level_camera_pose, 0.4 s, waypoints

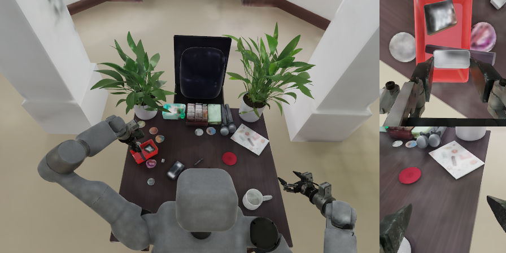R 496 1079 442, -32 57 76, 92 1 39, 88. L -269 1171 630, 20 97 14, 55 1 -84, 40. Camera 1286, 2 83 56, 100 -2 0
R624770360468557576592501539088 L433793408520597514555501416040

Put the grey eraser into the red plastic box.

L427803407519597513555500417000
